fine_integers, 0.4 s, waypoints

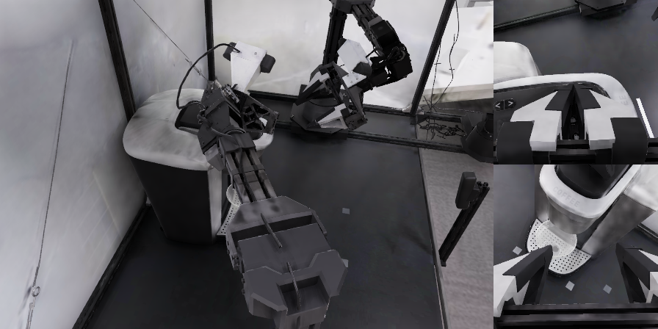R 29 -54 324, 82 30 -50, 48 -82 31, 60. L 155 -8 325, -8 -80 -60, -97 19 -12, 0. Camera 11 654 800, 16 -72 -67, -98 -22 0
2903,-5411,32428,25445,9374,15738,5993,15452,-811,32530,14452,-18729,8585,0

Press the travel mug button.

2905,-5436,32453,25466,9349,15728,6080,15170,-464,32730,14239,-18681,8842,0
